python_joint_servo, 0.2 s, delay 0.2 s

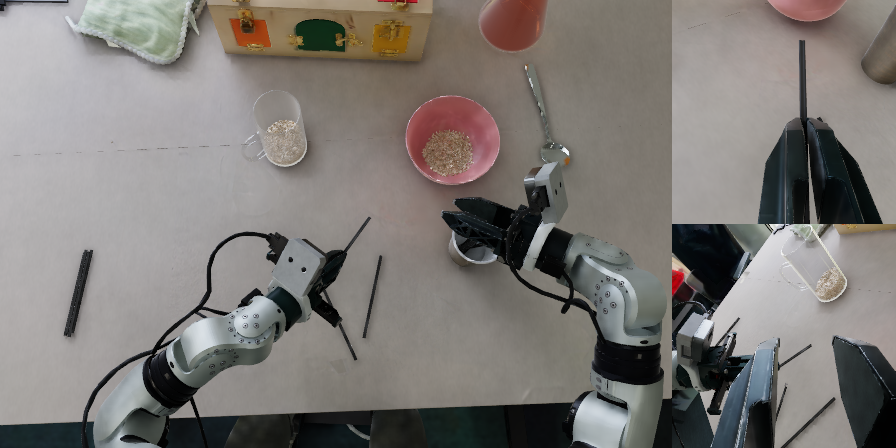R joints -45 -55 2 12 71 65 41, 341 -128 179, 43 87 -26, 58 -48 -65, 27. L joints -32 39 -29 -29 -72 47 28, 299 11 78, 65 -58 -49, -58 -80 18, 3. Camera 158 2 860, 23 2 -97, 4 -100 -1
right.servo_j([-0.778, -0.959, 0.034, 0.217, 1.247, 1.128, 0.713])
right.gripper.move(0.027)
left.servo_j([-0.564, 0.678, -0.506, -0.501, -1.261, 0.828, 0.487])
left.gripper.move(0.003)

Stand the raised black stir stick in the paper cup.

right.servo_j([-0.878, -0.807, 0.023, 0.299, 1.432, 1.302, 0.520])
right.gripper.move(0.028)
left.servo_j([-0.516, 0.781, -0.320, -0.643, -1.427, 0.803, 0.447])
left.gripper.move(0.000)
